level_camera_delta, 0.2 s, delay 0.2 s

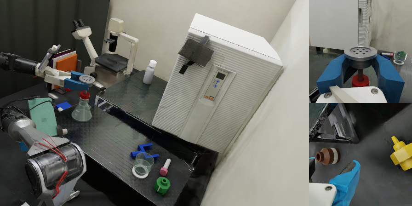R -304 665 635, -12 77 63, 40 62 -68, 59. L -143 466 790, 100 0 2, 2 -2 -100, 41. Camera 786, 15 51 85, 96 -29 0

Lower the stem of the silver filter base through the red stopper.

R500500500500500500501 L500514499500501500459
